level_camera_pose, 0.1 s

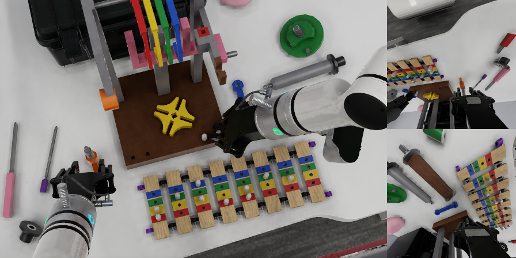R 42 782 275, -48 86 16, -25 4 -97, 14. L -160 769 210, -6 77 64, -100 0 -8, 35. Camera 822, 0 94 34, 100 0 0
R511696319452586516475504403014 L460692302494577564400500492035

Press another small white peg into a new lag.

R510696319452586516475504403000 L460692302494577564400500492036
